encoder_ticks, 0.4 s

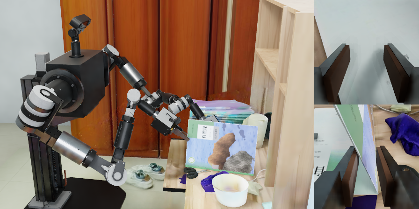R joints 146 -96 -123 -107 -10 112 33, 634 -179 138, 83 -8 -55, -10 -99 0, 15. L joints -138 -109 150 -62 -7 62 -37, 796 -38 28, 62 -36 -69, -50 -86 0, 30. Torso joints 440. Base. Camera 768 -1684 843, -16 92 -34, 98 18 0
3713,960,648,833,1939,3321,2424,15,481,812,3754,1348,1970,2753,1628,30,440,0,0,2048

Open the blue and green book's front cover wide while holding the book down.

3707,976,667,809,1947,3328,2420,9,481,812,3754,1348,1970,2753,1628,30,440,0,0,2048
